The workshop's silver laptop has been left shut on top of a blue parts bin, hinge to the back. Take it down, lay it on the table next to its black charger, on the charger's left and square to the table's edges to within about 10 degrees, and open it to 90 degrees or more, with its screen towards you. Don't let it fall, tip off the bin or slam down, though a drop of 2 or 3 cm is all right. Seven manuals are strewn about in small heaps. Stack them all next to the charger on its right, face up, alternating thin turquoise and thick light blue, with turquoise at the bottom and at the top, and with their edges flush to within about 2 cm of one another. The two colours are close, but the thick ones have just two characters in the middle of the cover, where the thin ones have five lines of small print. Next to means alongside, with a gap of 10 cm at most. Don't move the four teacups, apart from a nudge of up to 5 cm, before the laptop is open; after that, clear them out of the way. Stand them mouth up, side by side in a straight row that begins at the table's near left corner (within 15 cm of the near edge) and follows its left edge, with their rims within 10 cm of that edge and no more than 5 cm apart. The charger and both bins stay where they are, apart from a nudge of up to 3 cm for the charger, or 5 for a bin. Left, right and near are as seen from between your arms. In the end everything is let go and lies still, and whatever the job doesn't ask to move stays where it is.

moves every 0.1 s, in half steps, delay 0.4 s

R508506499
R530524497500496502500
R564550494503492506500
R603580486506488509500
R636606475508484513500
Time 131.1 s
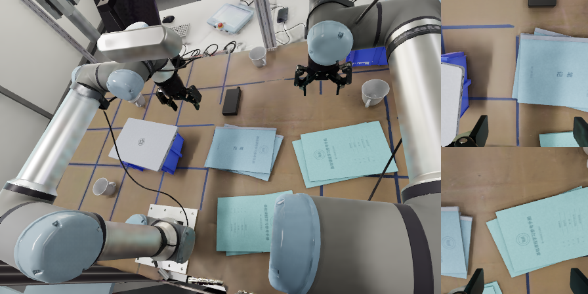C557 R523656367495599487597501477088 L410650375495600494599504483087

R662630458510480515500
R676646438512476514500
R678654419516474514500
R669652405518474513500
R652644397518476511500
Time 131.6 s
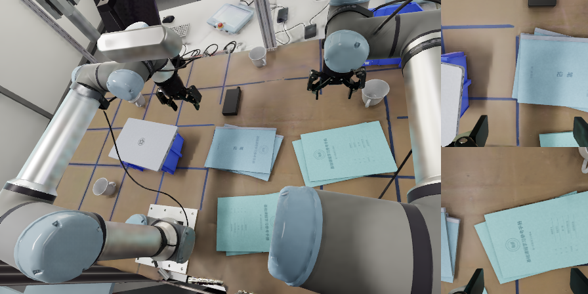C557 R534665365493599488598505481088 L410650375495600494599504483087

R628628397518478509500
R599608408515482506500
R570580428513486504500
R543550453509490503500
R524528472504494501500
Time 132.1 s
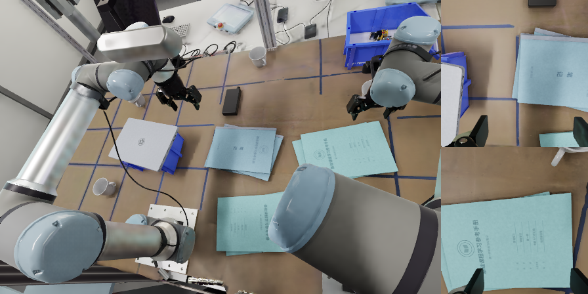C557 R560687354486599494599513494088 L410650375495600494599504483087

R512514486
R505506493
R504502497
hold
L513506504
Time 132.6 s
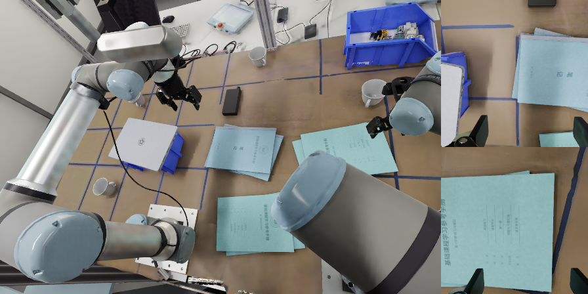C557 R570699344484599499599516502088 L410650375495600494599504483087

L551520512504498497500
L609542521505494495500
L680570524509490493500
L749600515512486488500
L714586507509488491500
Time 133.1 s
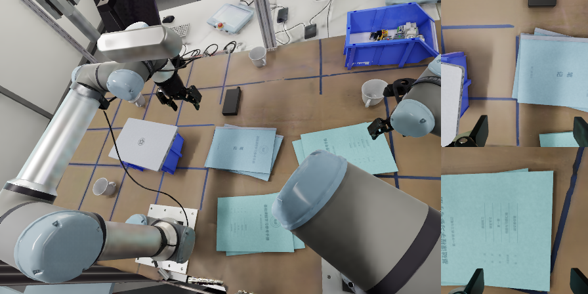C557 R571699343484599499599516503088 L411650375495600494599504483087

L759606484510486486500
L695580479507490491500
L743604450506488487500
L687580454504490489500
L736608420504488485500
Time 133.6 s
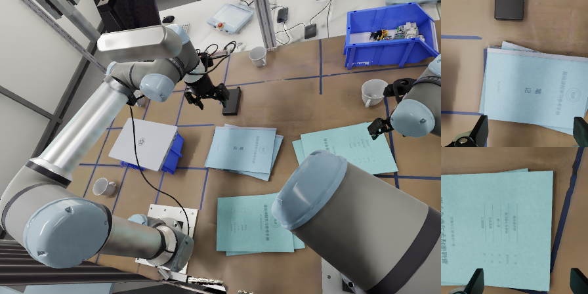C557 R571699343484599499599516503088 L436660378499600498599501488087

L682584433502492490500
L722608394500490486500
L669582413500492490500
L695602378498490486500
L700610355498490486500
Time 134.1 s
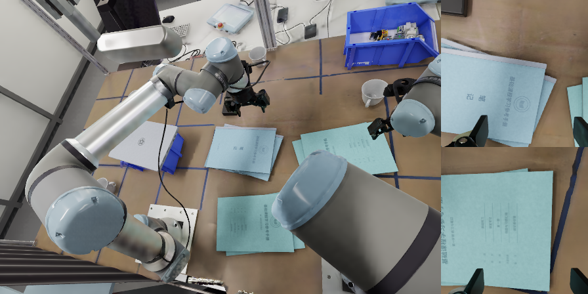C557 R571699343484599499599516503088 L469674372505600501600495494087

L659590380498492488500
L646586376496492488500
L612568399496494490500
L576548427497496494500
L547530454
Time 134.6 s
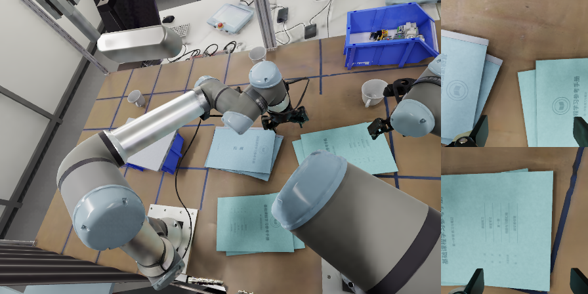C557 R571699343484599499599516503088 L498689357511599501599489499087

L526516474
L514508488
L507504493
L504502497
hold
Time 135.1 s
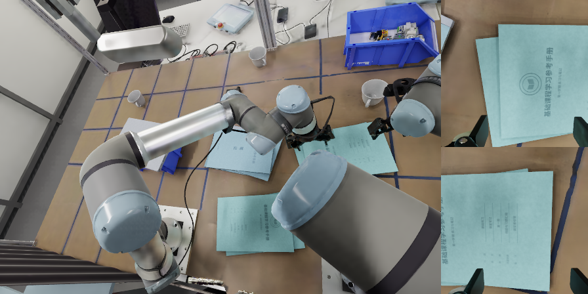C557 R571699343484599499599516503088 L513698343515599500599485502087

hold
hold
hold
R496512501 L502510502
R492522503 L507522505
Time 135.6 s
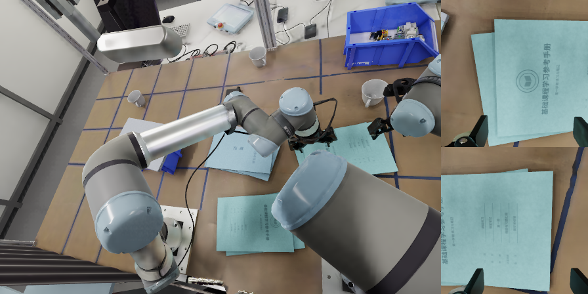C557 R571699343484599499599516503088 L515699342515599500599485503087

R490524504 L507522505
R486534504 L509530507
R486538504 L511534506
R485542504 L513540506
R483546505 L513544508
R483548505 L515544508
R483548505 L513544508
R483546505 L513542508
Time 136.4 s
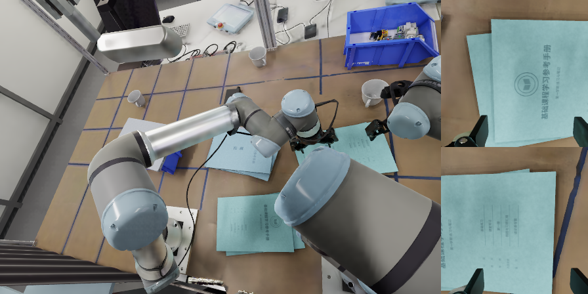C557 R570702344485599499599515503088 L516703343515599500599485502087

R485542504 L513540506
R485538504500502500500 L511536506
R486536502 L511534506
R486532502 L509530505
R488530502 L509528505
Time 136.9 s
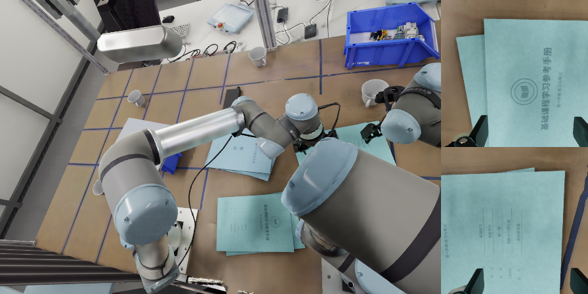C557 R568709345485599499599515503088 L518709344515599500599485502087

R488528502 L507524505
R490526502 L507522503
R490524502 L507520503
R492520501 L505518503
R492518501 L505516503
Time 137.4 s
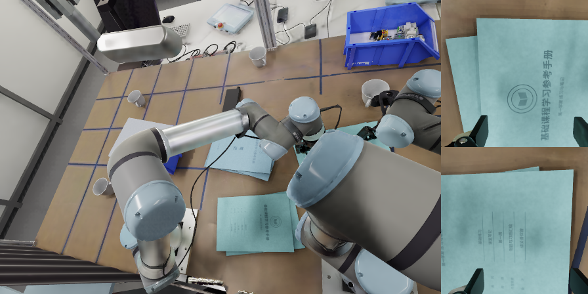C557 R566714346485599500599515502088 L520714345515599500599485502087

R492516501 L505514503
R494514501 L502512502
R494514501 L502510502
R494512501 L502510502500502500500
R494512499 L502508502
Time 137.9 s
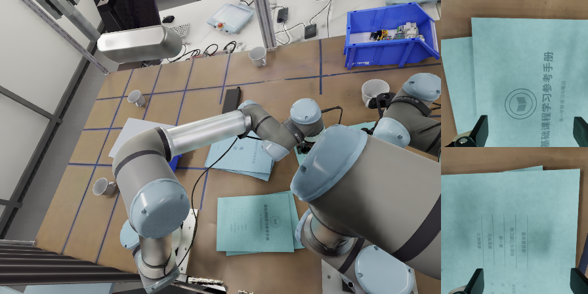C557 R565717346485599500599515502088 L521717345516599500599484502087

R494512499 L502508502
R494512499 L502508502
R494512499 L502508502
R496510499 L502508502
R496510501 L502508502
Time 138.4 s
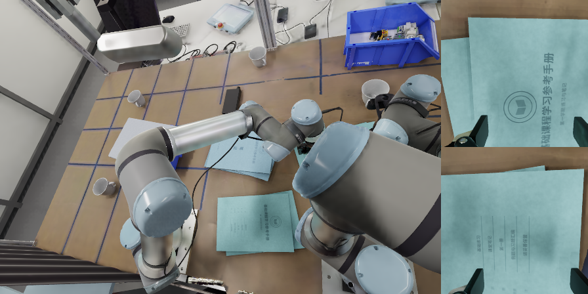C557 R564718346485599500599515502088 L521719345516599500599484502087

R496510501 L502508502
R494510501 L502508502
R494512499 L502508502
R494512499 L502508502
R494510499 L502506502
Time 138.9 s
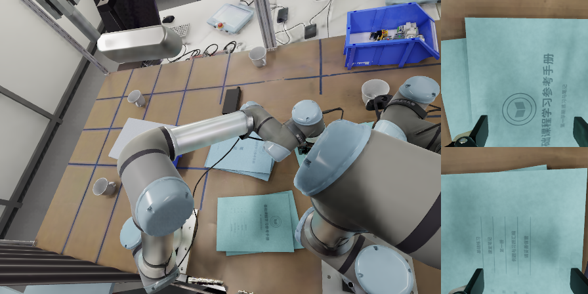C557 R564720346485599500599515502088 L521720346516599500599484502087

R496508499 L502506502
R496506499 L500504500
R498504498
R498504498
hold
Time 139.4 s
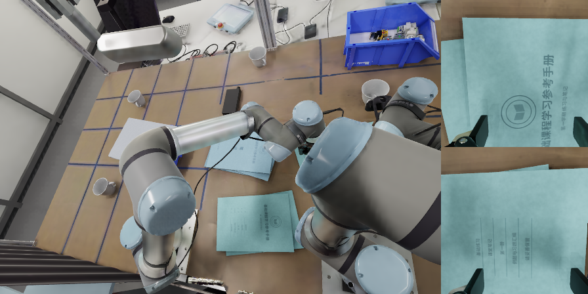C557 R564721347485599500599515502088 L522721346516599500599484502087

hold
R498504500 L500504500
L498504500
R500504500 L500506500
R500504500 L500506500
R500504500 L500506500
R502504500 L500506500
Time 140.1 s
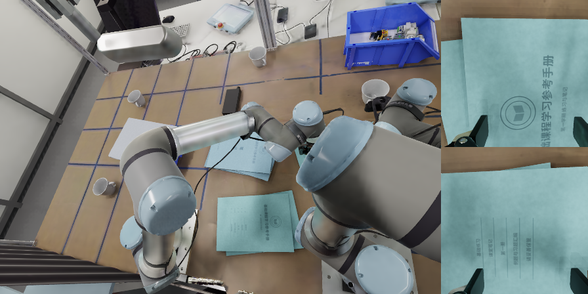C557 R563722346485599499599515502088 L522721346516599500599484502087

R502504500 L500506500
R502504500 L500506500
R502504500 L500504500
R500504500 L498504500
R500504500 L498504500
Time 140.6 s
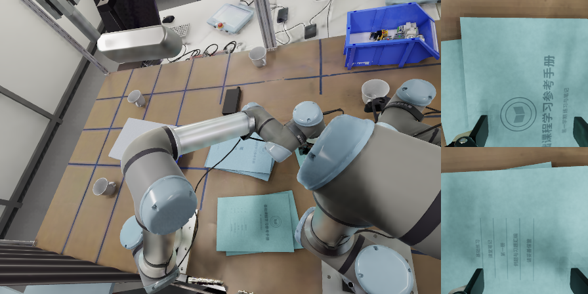C557 R563722346485599499599515502088 L522722346516599500599484502087

R502506500 L498504500
R502506502 L500504500
R502506502 L500506500
R502504500 L500506500
R500504500 L500506500
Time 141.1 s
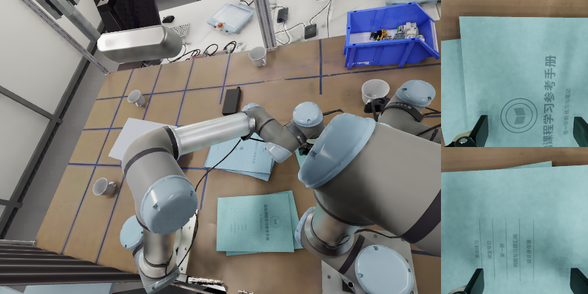C557 R563723346485599499599515502088 L522723346516599500599484502087

R500504500 L500504500
R500504500 L500504500
R500504500 L500504500
R500504500 L500504500
R502504500 L500504500
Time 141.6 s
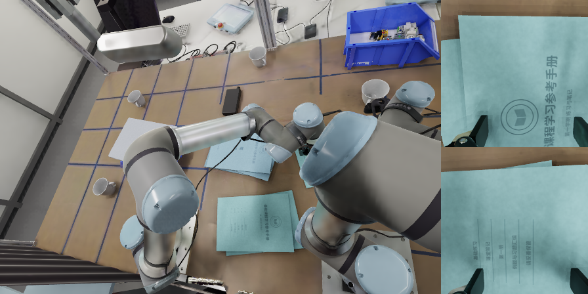C557 R563724346485599499599515502088 L522724346516599500599484502087

R502504500 L500504500
R502504500 L500504500
R502504500 L500504500
R500500500 L500500500
hold
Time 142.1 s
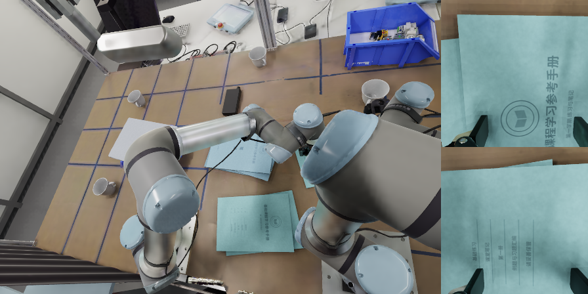C557 R563725346485599499599515502088 L522725346516599500599484502087

R500498500
R500496498 L498496498
R500494498 L498494498
R500492498 L496492499
R500490498 L496490499
R500492500 L498488500
R502494500 L500488502
R502494502 L500488502
R502496502 L502490502
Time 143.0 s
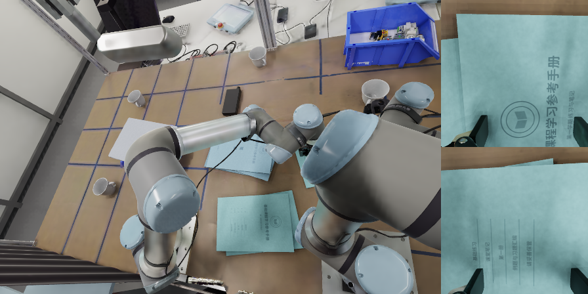C557 R563725346484599499599516502088 L522725346516599500599484502087

R502496502 L503490504
R502496502 L503492504
R502496502 L503494504
L500498502
hold
L500504500
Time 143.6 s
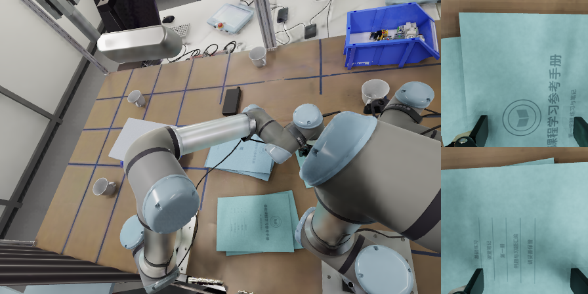C557 R563724346484599499599516502088 L522725346515599500599485502087

L500504500
L500506500
L498508500
L498510500
L498510500
L498512498
L498514498
L498514498
L498514498
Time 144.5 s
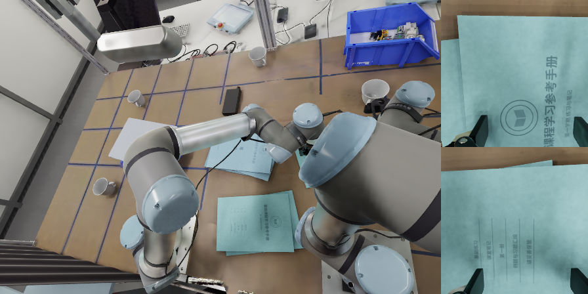C557 R563724346485599499599515502088 L522724346516599500599484502087

L496514499
L496514499
L496512499
L500500500
hold
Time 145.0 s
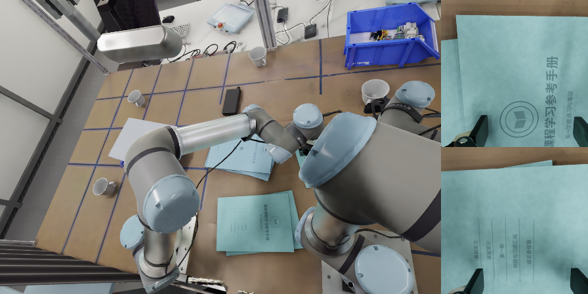C557 R563724346485599499599515502088 L522725346516599500599484502087

L500498500
L498496500
hold
hold
hold
hold
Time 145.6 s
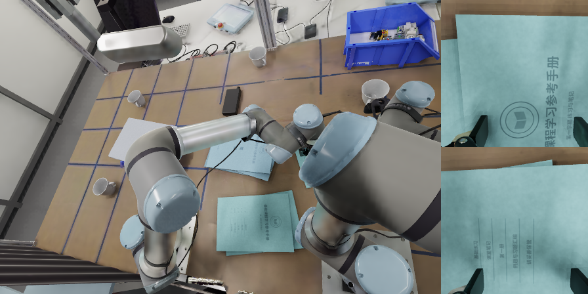C557 R563724346485599499599515502088 L522725346516599500599484502087

hold
hold
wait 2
L502498500
R500498500500502500500 L502498498502500498500
R504496501 L496496499
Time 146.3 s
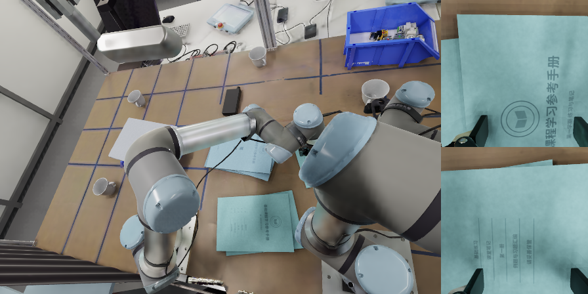C557 R563724346485599499599515502088 L522725346515599500599485502087

R510494500 L492494499
R516494501 L485496496
R521494503 L482498499
R525496504 L480500499
R525498502 L480502499
R523498503 L481502497
R520500501 L483502497
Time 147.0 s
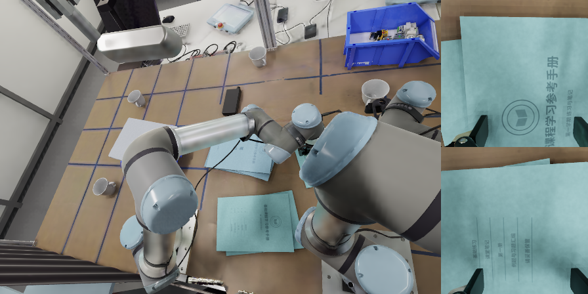C557 R564724346484599499599516501088 L521724346516599501599484501087

R518500501 L485504496
R516500501 L486504498
R514500502 L486504498
R514500502 L488504498
R514500502 L488504498
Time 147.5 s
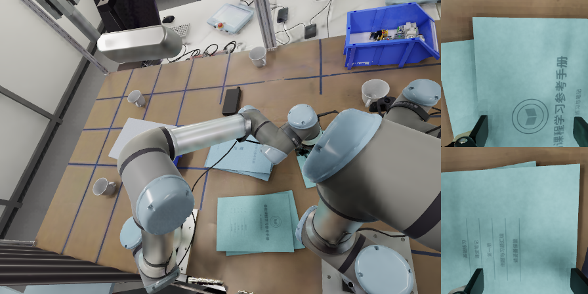C557 R567723346484599499599516501088 L519723346517599501599483501087

R512500502 L490504498
R512500502 L490504498
R510500502 L492504499
R510500502 L492504499
R508500501 L494502499
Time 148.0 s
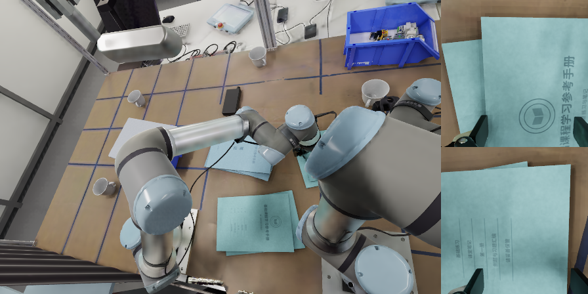C557 R569723346484599499599516501088 L517724346517599501599483501087

R508502501 L494504499
R506504501 L496506499
R506506501 L496508499
R506506501 L495510497
R504504501 L495510497
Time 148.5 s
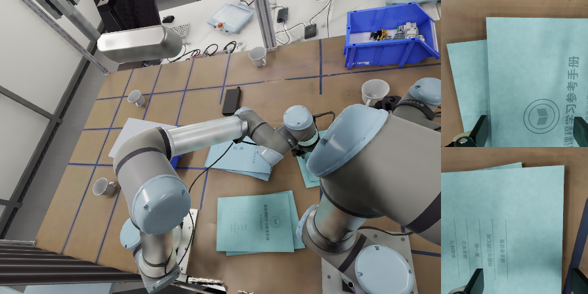C557 R570724346484599499599516501088 L516724346517599501599483501087

R504506501 L497510496
R502506502 L498510498
R502504502 L498510498
L498510498
L498510498
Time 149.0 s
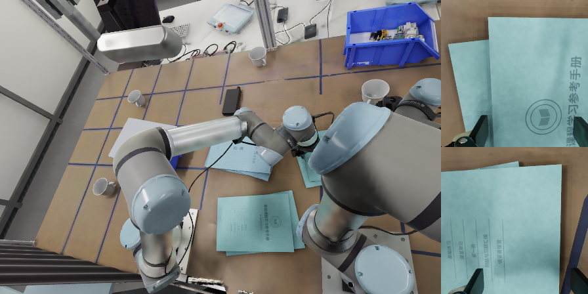C557 R571724346484599499599516501088 L515724346517599501599483501087

L498508498
L498506498
hold
hold
hold
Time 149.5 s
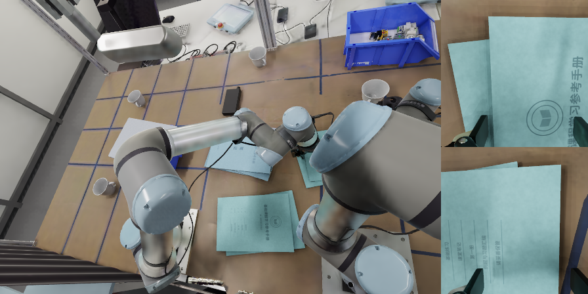C557 R571725347484599499599516501088 L515725346517599501599483501087

hold
R500500500
R498502500
R494502501 L502500500
R492504499 L502502500
R488504500
R486506498
R484504499
R484504499
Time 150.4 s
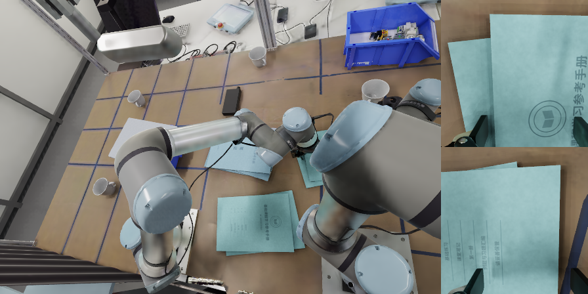C557 R571725347485599500599515501088 L515726346516599501599484501087

R486502498
R486502498
R486500498
R488500498
R488500498
